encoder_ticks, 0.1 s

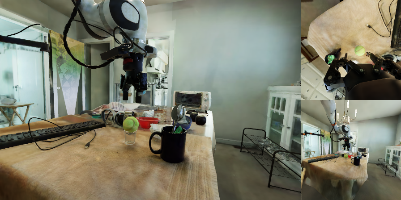R joints 4 7 8 -125 -1 131 15, 531 110 177, -3 0 -100, 4 100 0, 88. Camera 244 -309 233, 67 74 -9, 74 -67 4
2095,2133,2134,624,2032,3537,2213,88

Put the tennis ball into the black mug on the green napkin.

2107,2169,2136,641,2019,3570,2236,88
